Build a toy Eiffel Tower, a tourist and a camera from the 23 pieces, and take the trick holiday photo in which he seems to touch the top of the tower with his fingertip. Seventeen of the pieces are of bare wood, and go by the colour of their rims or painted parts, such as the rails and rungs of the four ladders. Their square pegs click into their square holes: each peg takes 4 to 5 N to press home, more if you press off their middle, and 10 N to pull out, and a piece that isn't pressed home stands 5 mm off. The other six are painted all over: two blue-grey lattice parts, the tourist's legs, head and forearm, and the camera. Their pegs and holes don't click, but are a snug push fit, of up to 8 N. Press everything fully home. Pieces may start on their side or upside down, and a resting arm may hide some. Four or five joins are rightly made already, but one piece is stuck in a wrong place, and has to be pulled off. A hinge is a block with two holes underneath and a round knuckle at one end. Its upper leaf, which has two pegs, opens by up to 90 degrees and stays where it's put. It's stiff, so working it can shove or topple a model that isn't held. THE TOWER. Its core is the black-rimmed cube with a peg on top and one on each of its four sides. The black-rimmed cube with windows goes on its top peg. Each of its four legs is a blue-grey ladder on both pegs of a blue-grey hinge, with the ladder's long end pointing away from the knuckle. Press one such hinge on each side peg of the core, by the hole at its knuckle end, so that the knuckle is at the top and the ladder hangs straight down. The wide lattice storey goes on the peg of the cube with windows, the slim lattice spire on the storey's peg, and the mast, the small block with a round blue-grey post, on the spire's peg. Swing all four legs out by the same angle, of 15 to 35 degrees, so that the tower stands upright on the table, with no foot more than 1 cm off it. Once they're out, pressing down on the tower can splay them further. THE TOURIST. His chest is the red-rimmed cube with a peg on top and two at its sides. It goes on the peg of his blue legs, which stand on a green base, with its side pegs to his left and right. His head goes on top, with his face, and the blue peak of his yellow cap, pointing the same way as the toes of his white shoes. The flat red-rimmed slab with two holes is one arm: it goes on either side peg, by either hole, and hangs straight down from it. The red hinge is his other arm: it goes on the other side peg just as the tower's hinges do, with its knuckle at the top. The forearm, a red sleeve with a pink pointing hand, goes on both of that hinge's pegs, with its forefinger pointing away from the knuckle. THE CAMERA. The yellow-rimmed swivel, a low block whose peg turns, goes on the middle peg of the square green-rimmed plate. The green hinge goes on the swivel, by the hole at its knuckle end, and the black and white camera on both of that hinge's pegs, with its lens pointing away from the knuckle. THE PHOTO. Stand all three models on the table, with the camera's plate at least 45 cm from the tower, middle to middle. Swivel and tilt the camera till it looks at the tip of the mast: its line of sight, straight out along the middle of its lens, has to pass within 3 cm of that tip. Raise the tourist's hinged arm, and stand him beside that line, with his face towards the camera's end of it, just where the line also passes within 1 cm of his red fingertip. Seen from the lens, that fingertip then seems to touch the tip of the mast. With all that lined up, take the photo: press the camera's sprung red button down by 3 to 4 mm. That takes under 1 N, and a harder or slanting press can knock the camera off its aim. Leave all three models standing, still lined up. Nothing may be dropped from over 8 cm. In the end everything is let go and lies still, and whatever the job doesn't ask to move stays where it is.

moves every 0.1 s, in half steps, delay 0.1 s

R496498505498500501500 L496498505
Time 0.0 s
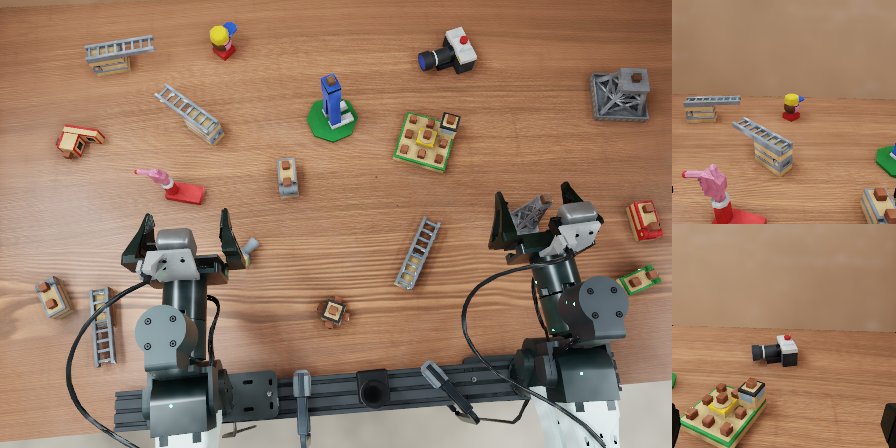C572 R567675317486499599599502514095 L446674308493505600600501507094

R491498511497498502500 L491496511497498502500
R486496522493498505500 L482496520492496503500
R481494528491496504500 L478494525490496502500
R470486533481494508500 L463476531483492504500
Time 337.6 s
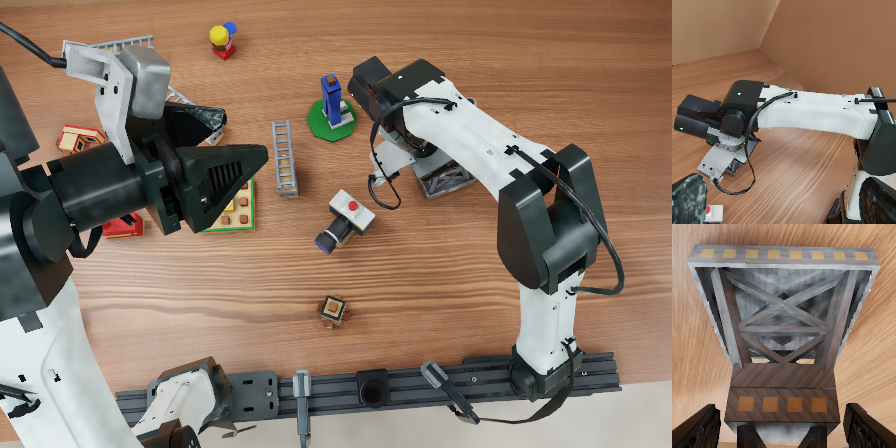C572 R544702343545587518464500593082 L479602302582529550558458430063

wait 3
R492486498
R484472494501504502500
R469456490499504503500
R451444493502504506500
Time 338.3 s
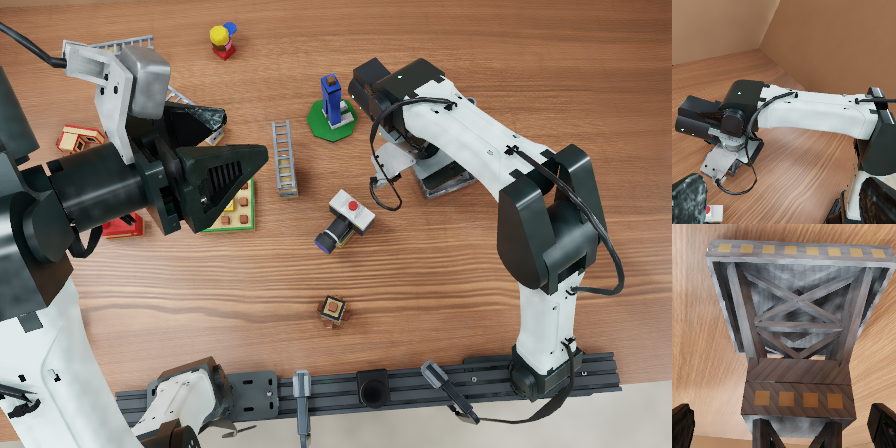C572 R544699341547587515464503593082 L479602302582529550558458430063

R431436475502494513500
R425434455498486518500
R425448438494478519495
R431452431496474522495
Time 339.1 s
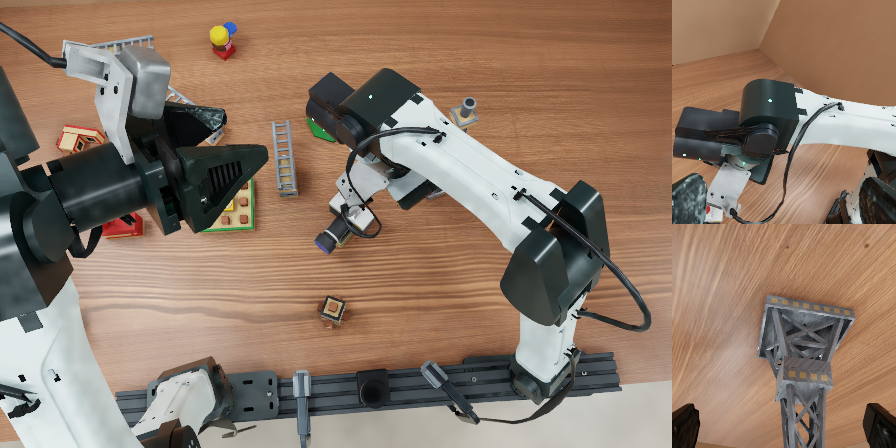C572 R527687325534592518446503584078 L479602302582529550558458430063

R451486432488474518494
R450488428488472518494
R455492431487474516500
R453494428485472517500
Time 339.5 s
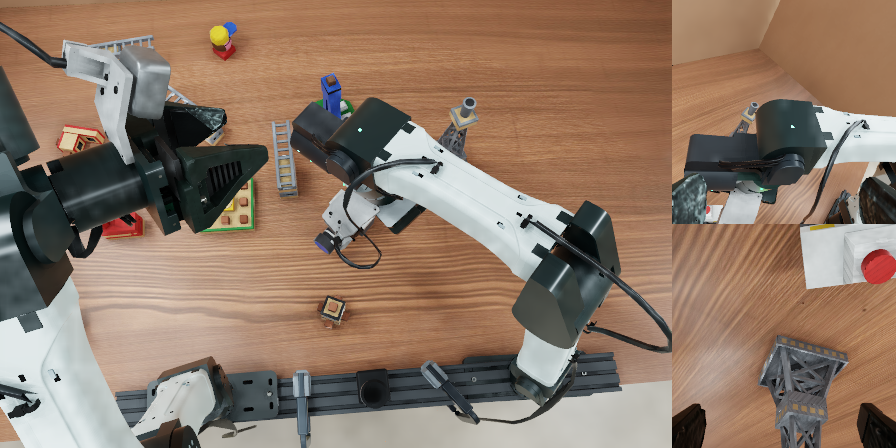C572 R520686315525595517434504575072 L479602302582529550558458430063

R450496425485472517500
R455496431487474516500
R453498428484474516495
R452500424484472516495
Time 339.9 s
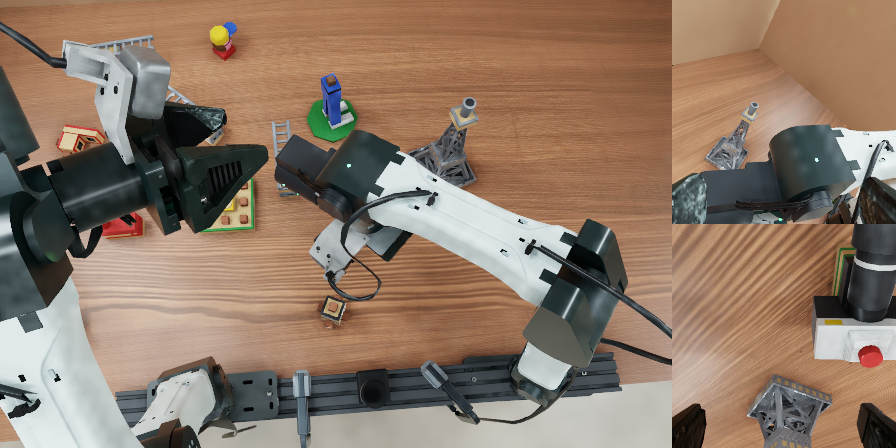C572 R513687305517598514424504565070 L479602302582529550558458430063

R457500430486474515500
R456502426484472516500
R455502424484472516500
R461502430485474513500
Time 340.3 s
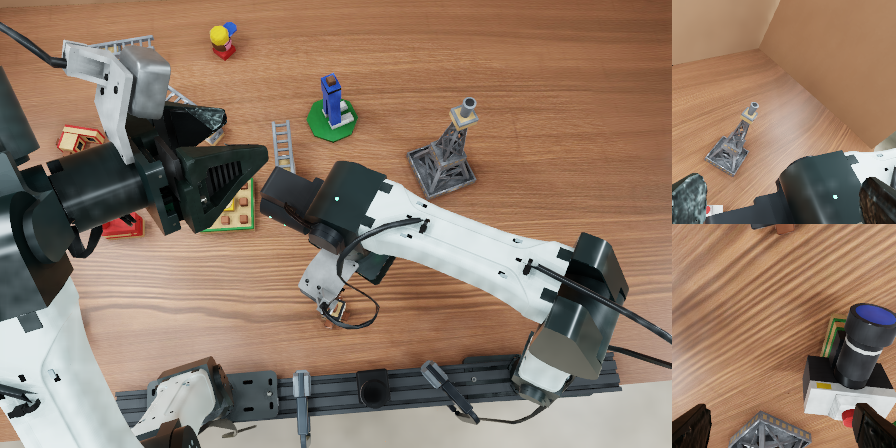C572 R506689295509599510415503553068 L479602302582529550558458430063

R461506430485474513494
R466508436485476513494
R467506438486478512500
R476500451488484511500
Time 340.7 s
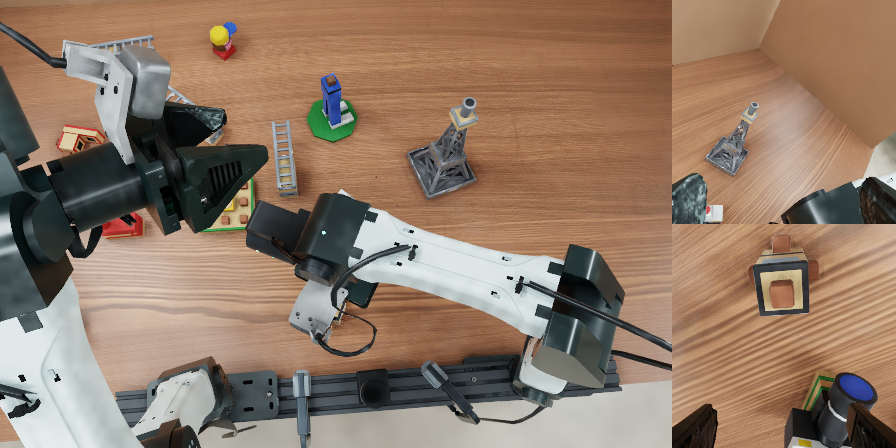C572 R501692286504600504409502542062 L479602302582529550558458430063

R482506464491488508500
R487510470492490506500
R489512474492492506500
R490510475493492505500
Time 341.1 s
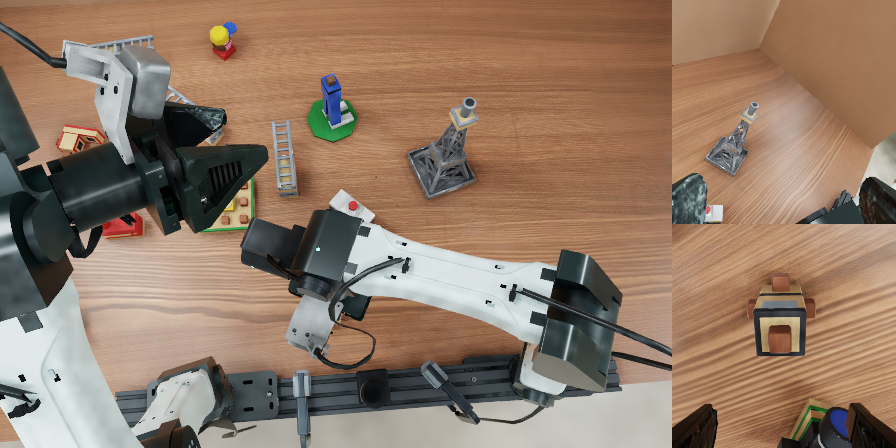C572 R498695283501600502407500537062 L479602302582529550558458430063

R491510477493494505500
R492504481495496503500
R494506485495496503500
R495508486495496503500
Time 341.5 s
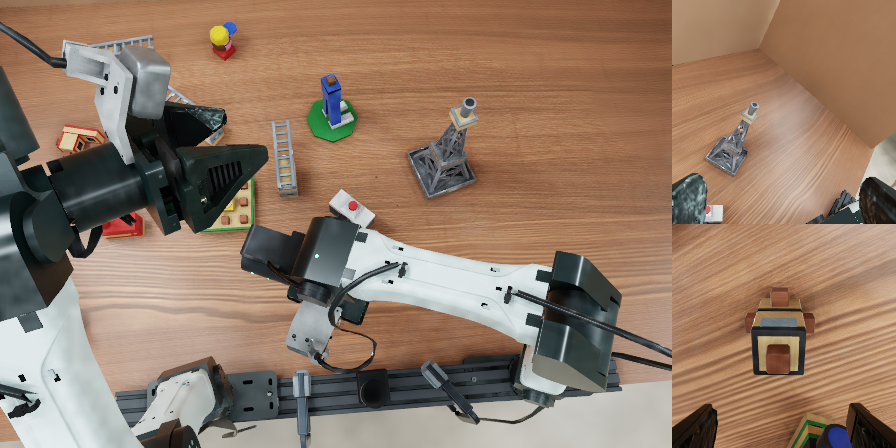C572 R498697282500600501407500536062 L479602302582529550558458430063

R495512486
R495506486
R496500488
R496498488
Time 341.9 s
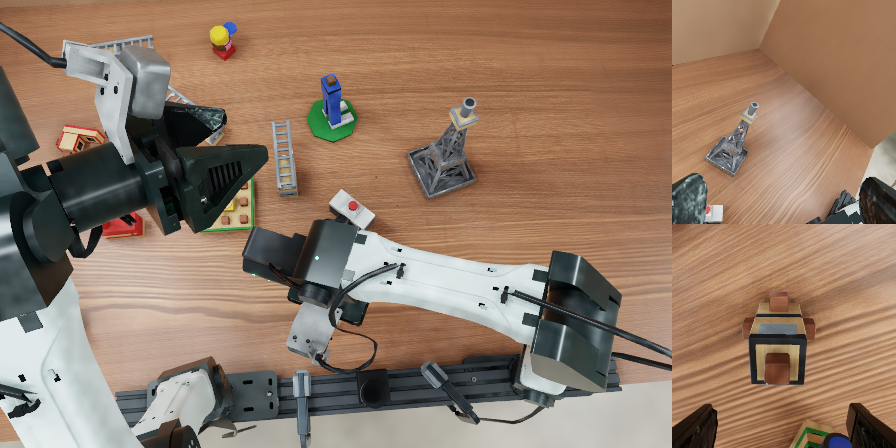C572 R498698282500600500406500535062 L479602302582529550558458430063

R496498488
R495498489
R495496489
R495496489
R495496489
R495496489
R495496489
R495496489
R495496493
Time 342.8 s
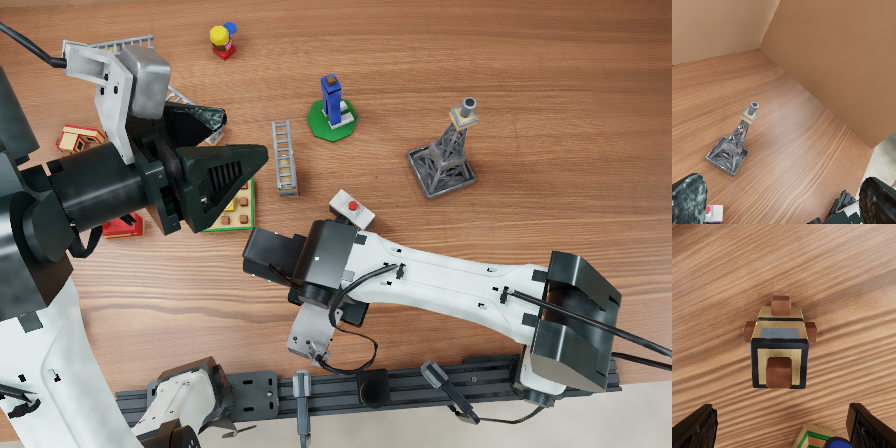C572 R498698281500600499406500535062 L479602302582529550558458430063

R497496495
R498496497
R499496498
R497496499
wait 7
R499512498
R501528497500502500500
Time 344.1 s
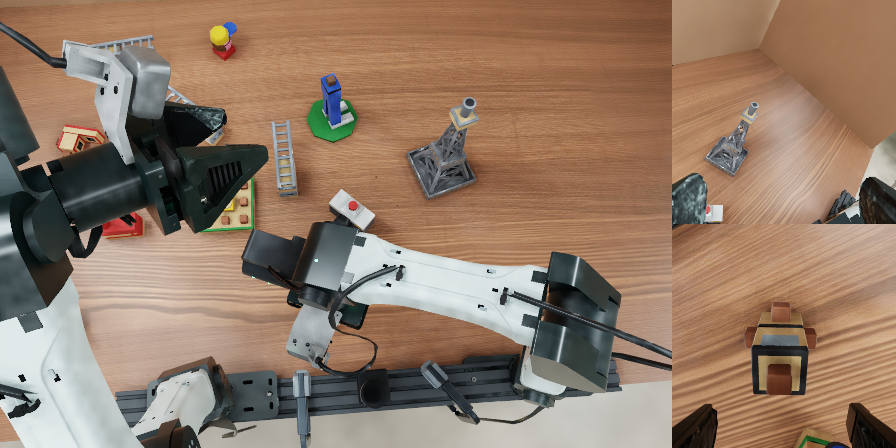C572 R497698280499600499406499534062 L479602302582529550558458430063

R507540495
R511544495498504494500
R509534496498504494500
R509534496498504494500
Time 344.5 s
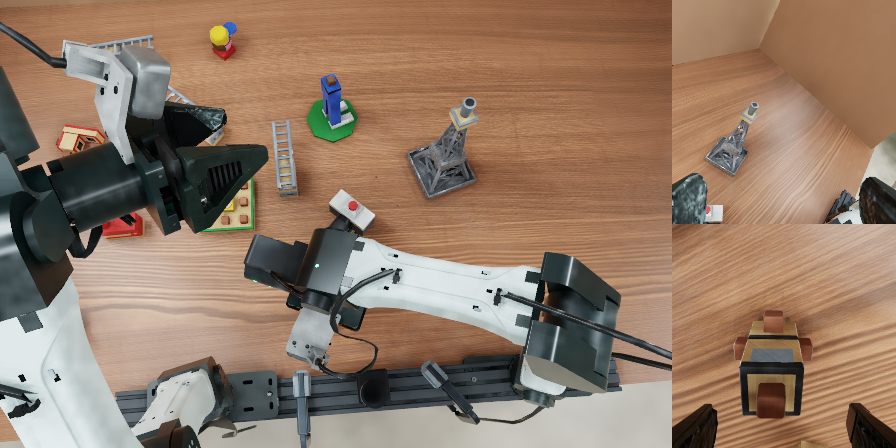C572 R496703280497600499406498534062 L479602302582529550558458430063

R510534498498504494500
R510538498500504493500
R510536498500506493500
R512532499500506493500
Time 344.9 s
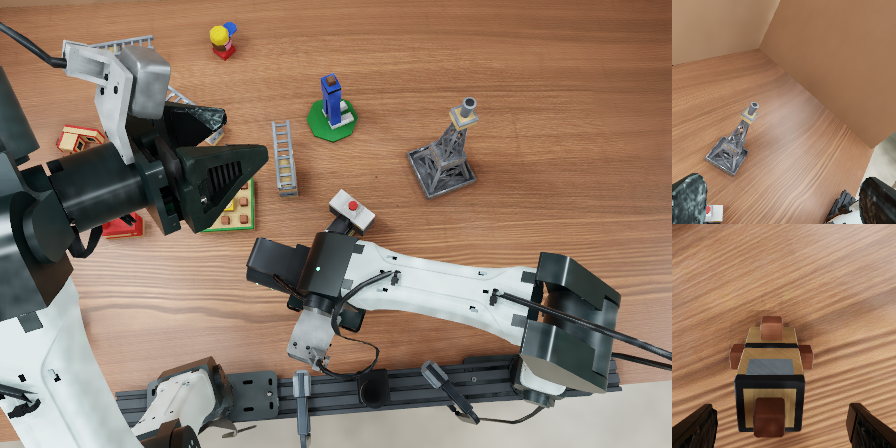C572 R496705280496600500406497534062 L479602302582529550558458430063

R512532499499506491500
R512534499499504491500
R510532500500504493500
R513530501499502491500
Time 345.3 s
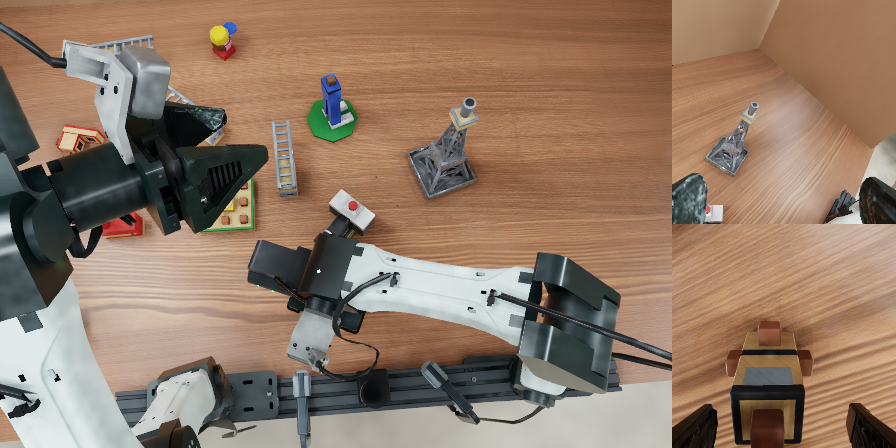C572 R496707280496600500406496535062 L479602302582529550558458430063

R513526501499502491500
R513524501499502491500
R513524501499502491500
R513524501499502491500
R513524501499502491500
R513524501499502491500
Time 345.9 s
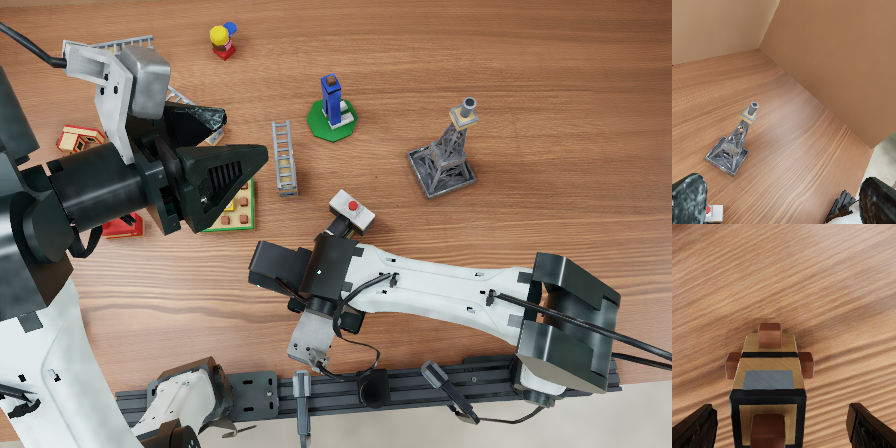C572 R497708279497600499406497535062 L479602302582529550558458430063

R508520502500502493500
R505512504
R502506503
R502504503
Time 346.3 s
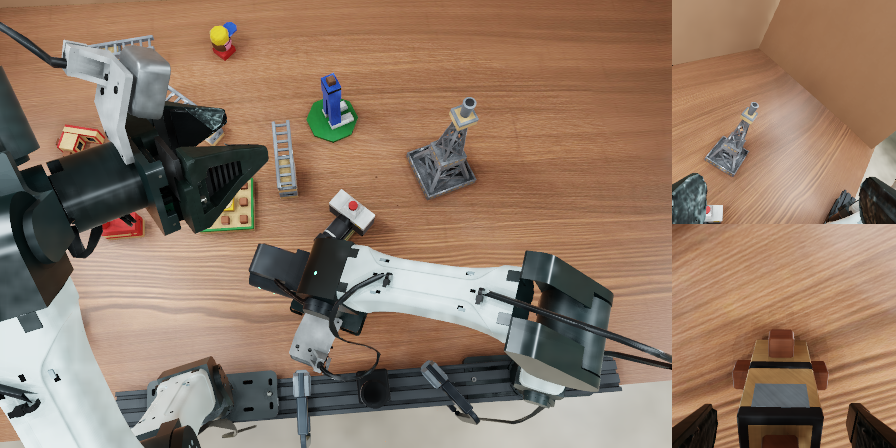C572 R497709279499600499406499535062 L479602302582529550558458430063

R502504503
R502502503
R502502503
R502502503
R502502503
R502502503
R502502503
R502502503
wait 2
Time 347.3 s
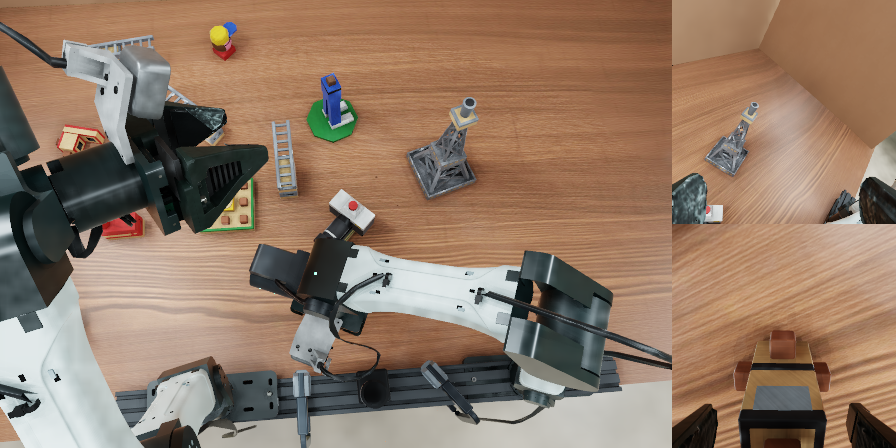C572 R498710279499600499406500535062 L479602302582529550558458430063

hold
R499500503500500500460
R498500501500500500460
R498500501500500500476
R498498501500500500486
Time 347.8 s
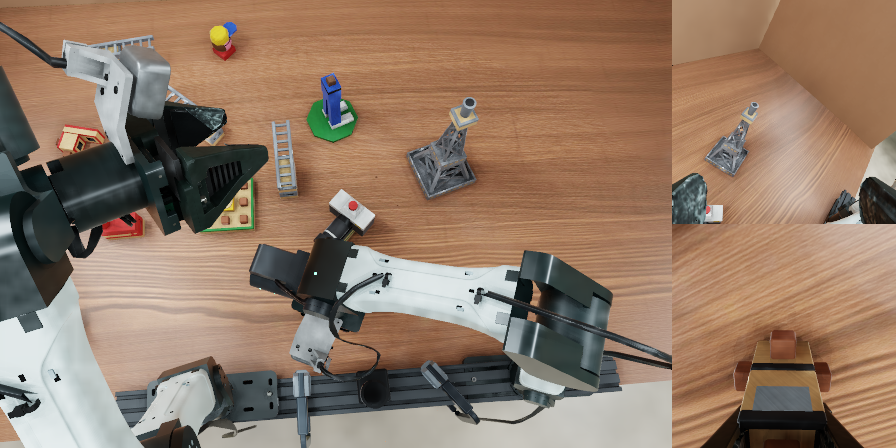C572 R498710279499600499406500535031 L479602302582529550558458430063

R498498501500500500486
R498498501500500500486
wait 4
R496476501499500503490 L500510510496500501500
R491452501502500506490 L500518517488498501500
R491430508501504509490 L494536533481494504500
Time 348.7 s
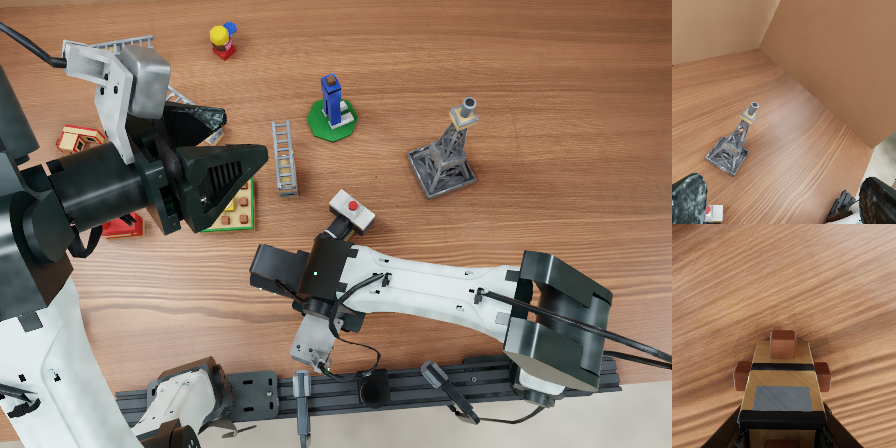C572 R499709279502600498406502535031 L479603302582529550558458430063

R493416517502506510490 L490552548472492505500
R519436528502514510490 L487568558464488508500
R542460539504520509490 L486576561462486512500
R549476536502522506490 L488566550466486511500
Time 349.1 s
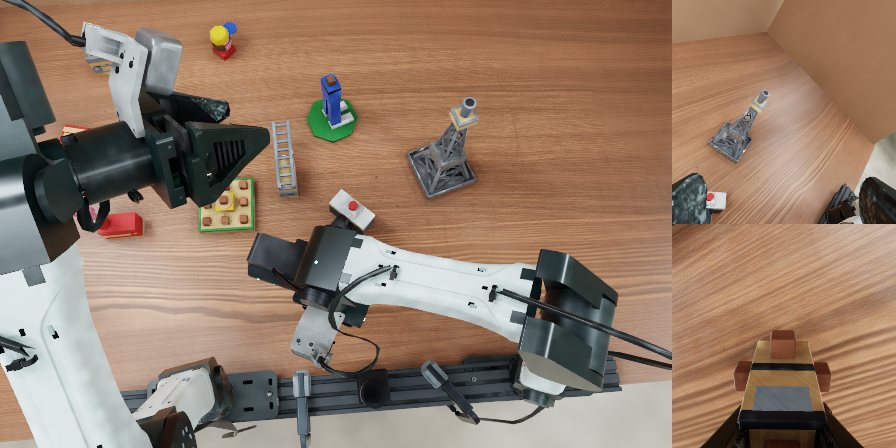C572 R501702282501600498409502541031 L478611310579539547561449439063

R563488534501522504490 L488570550467486513500
R568488535501526504490 L489576551466486514500
R563484534502524506490 L490574546467486513500
R553482534503522508490 L490580546466484514500
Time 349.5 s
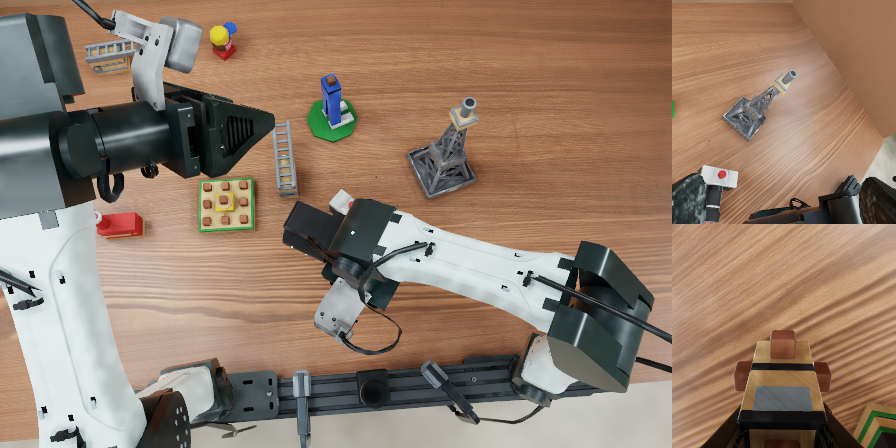C572 R512702288503600497415504553031 L477621317575550543566444450063

R552484530503520508490 L492582545467484516500
R545486527503518508490 L491576540469486514500
R536486521505514507490 L491582540466484518500
R530486518505510507490 L493588539468484520500
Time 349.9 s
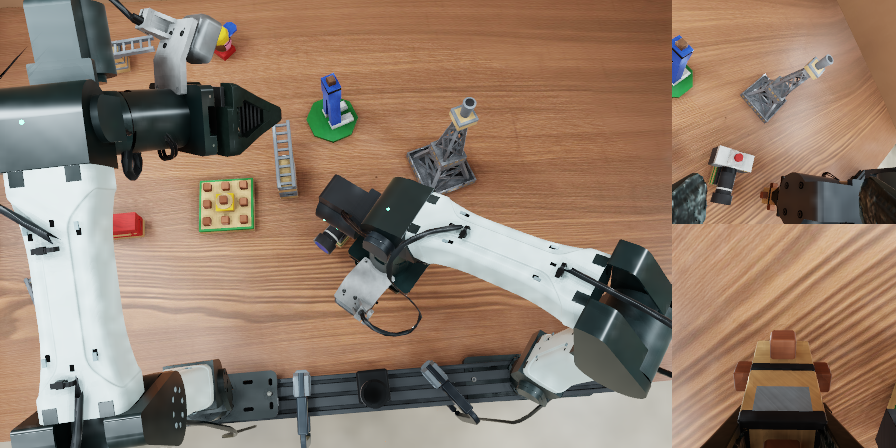C572 R520702293502600497422504563031 L477633324568563538573442464063

R527488515503508505490 L494582533469486519500
R517486510505504507490 L492586530469484522500
R508486504505500507490 L492590530468484524500
R503488501505498507490 L492584527472484522500
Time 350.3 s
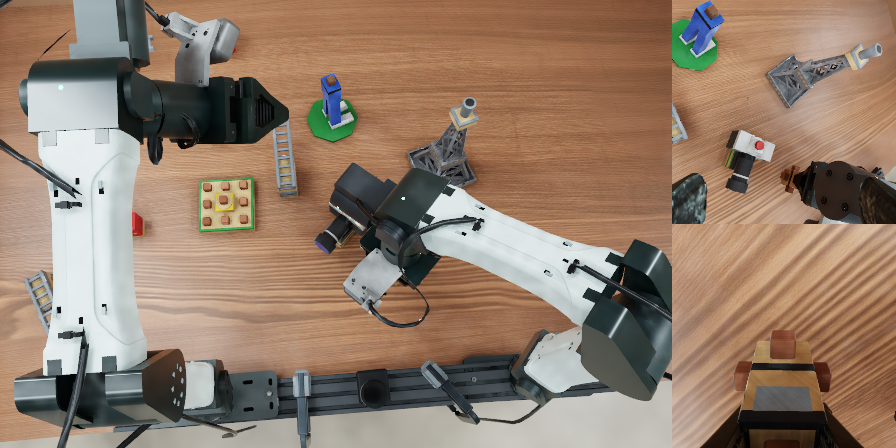C572 R523702295502600497425504566031 L477645329560574531580445476063

R503488501505498507490 L492590527471484525500
R503488501503498505490 L491594526472482527500
R503486501503498505490 L492586520474484525500
R503486501505498507490 L490590517472484527500
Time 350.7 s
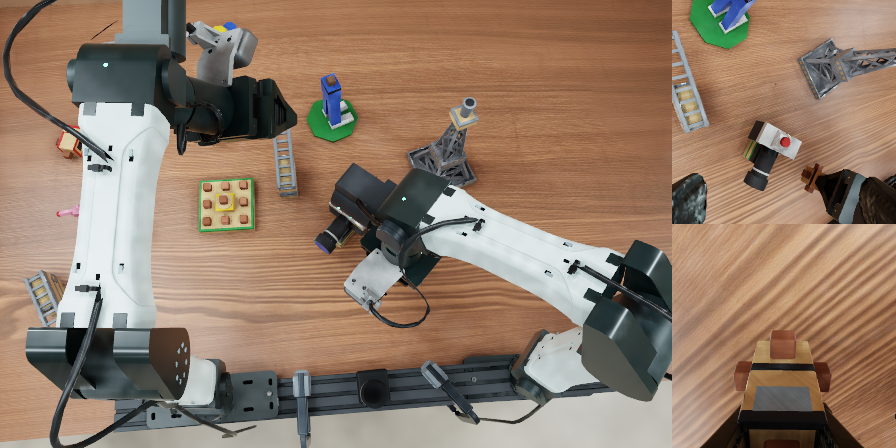C572 R523702295502600497425504566031 L477657332550583524587452487063

R503486501505498507490 L490592517474484530500
R503486501505498507490 L490586514476486529500
R503486501503498505490 L488590511476484532500
R503486501503498505490 L488594511478484535500
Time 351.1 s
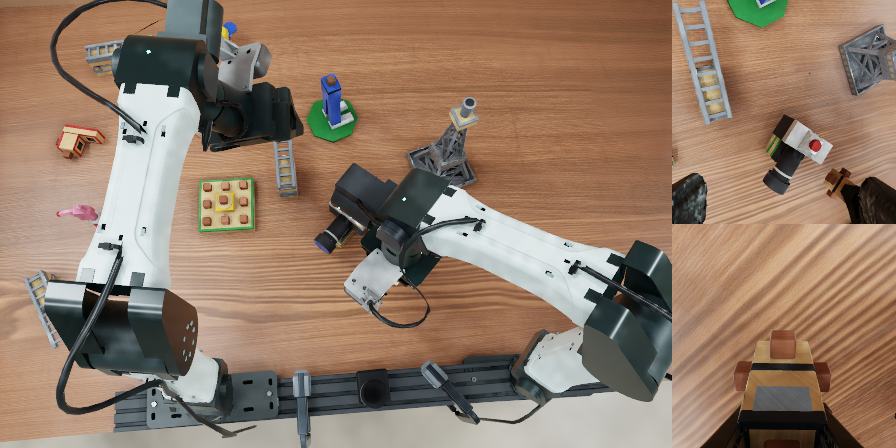C572 R523702295501600497425503566031 L478667334540590517592460495063

R501490502 L488584508481486533500
R503492501 L486588505481486535500
R503492501 L483592504481484540500
R503492501 L484580501483486536500
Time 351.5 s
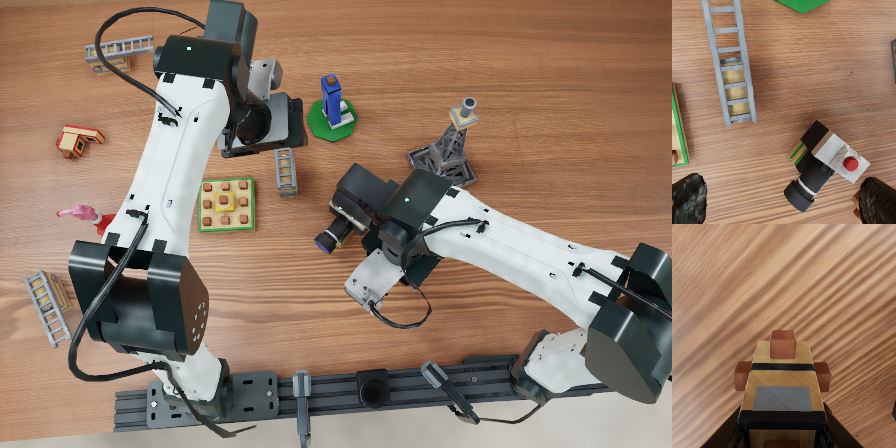C572 R523702295501600498425502566031 L478680335526596510596474502063

R503492501 L483580497483486536500
R503492501 L480572499488488535500
R503492501 L482568498490488534500
R502496499 L483552497492490527500
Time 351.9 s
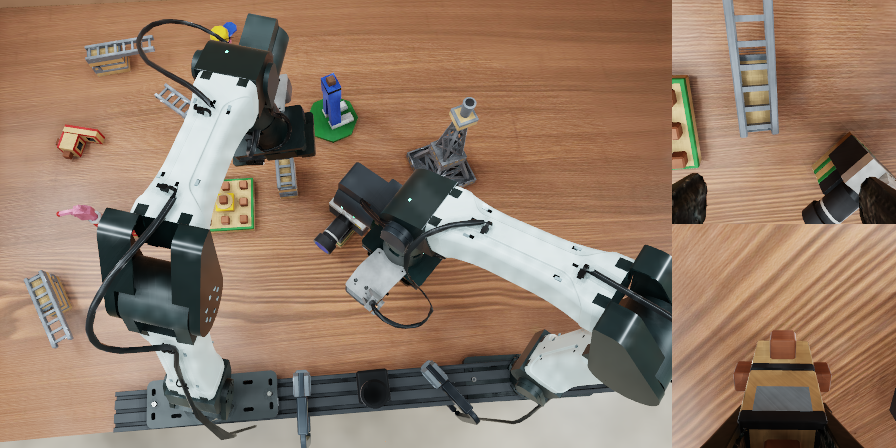C572 R523701295500600498424501565031 L478690335512599503599488507063

L484542499496492522500
L486538500498494518500
L486542497494494516500
L487542495494496516500
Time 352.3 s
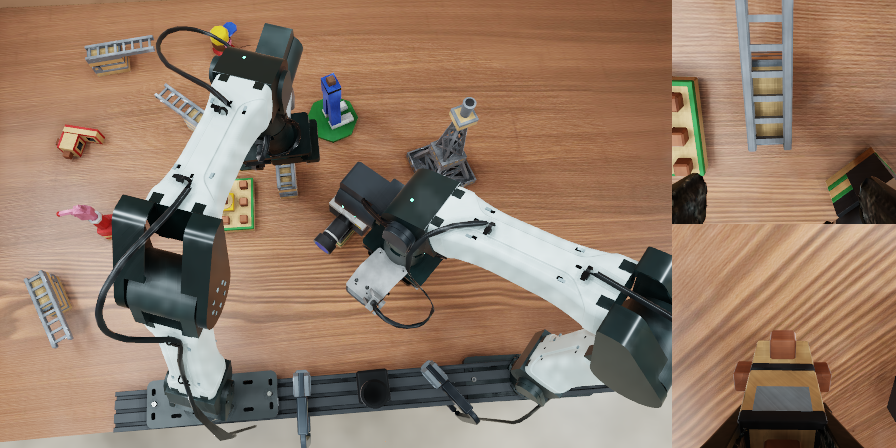C572 R523700295500600499424501565031 L478694335506600502599494509063

L488538496495496513500
L489528495496496512500
L491528497498496511500
L491530497497498509500
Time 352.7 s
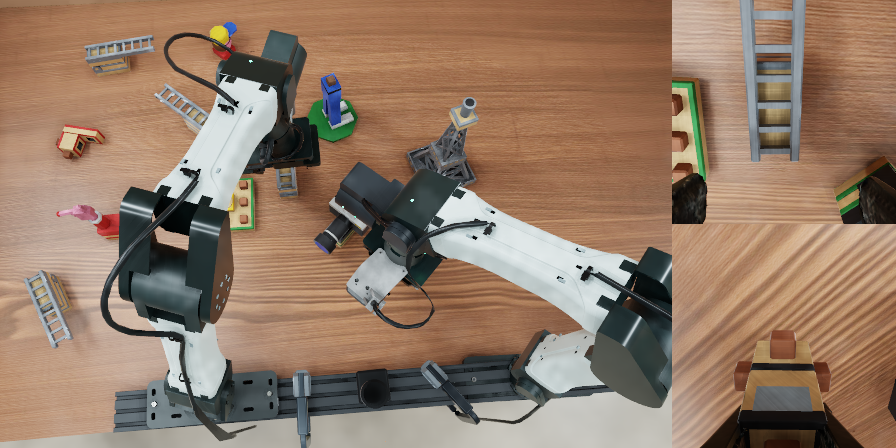C572 R523700295500600499424501565031 L477698335504600501599496510063

L491532494497498509500
L491528494497498509500
L491522494497498509500
L492516496498498508500
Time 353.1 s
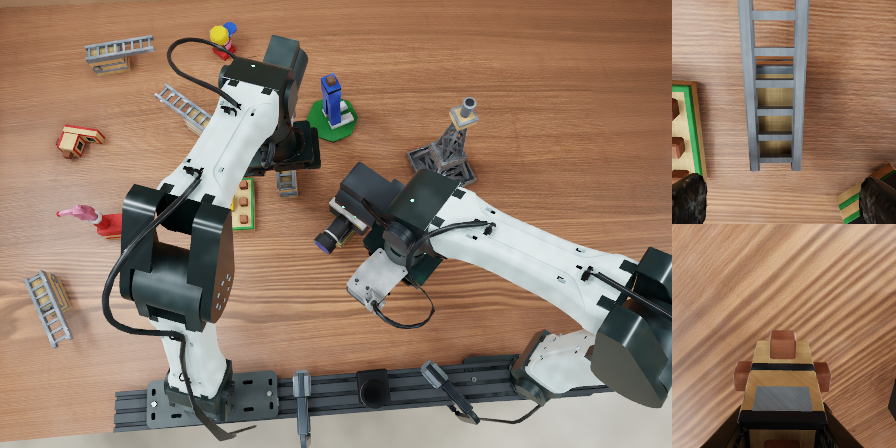C572 R523700295500600499424501565031 L477699335503600501599497510063

L491516497498498508500
L491516497497498507500
L491514497497498507500
L491514497498498508500
L492514496498498508500
L491514497498498508500
L491514497497498507500
L492514496497498507500
L492514496497498507500
L492514496497498507500
L491514497497498507500
L491514497497498507500
L493512497497498507500
L493512497497498507500
L493512497497498507500
